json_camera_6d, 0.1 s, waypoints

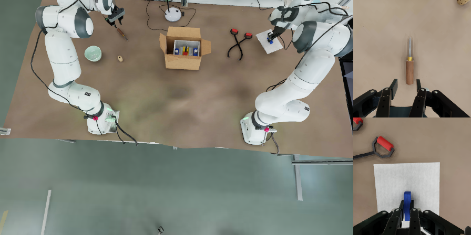R 689 -572 1309, -3 24 97, 91 -39 13, 14. L -440 -697 1336, -1 26 97, -77 61 -17, 42. Camera 1201, 1 -26 -97
{"right": {"position": [0.689, -0.572, 1.309], "rotation": [-0.404, -0.890, 0.210, 0.914, -0.385, 0.126], "gripper": 0.014}, "left": {"position": [-0.440, -0.697, 1.336], "rotation": [0.638, 0.745, -0.196, -0.770, 0.614, -0.172], "gripper": 0.042}}

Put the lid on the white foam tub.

{"right": {"position": [0.648, -0.554, 1.277], "rotation": [-0.506, -0.834, 0.221, 0.863, -0.489, 0.130], "gripper": 0.000}, "left": {"position": [-0.441, -0.696, 1.336], "rotation": [0.641, 0.742, -0.195, -0.768, 0.617, -0.173], "gripper": 0.042}}
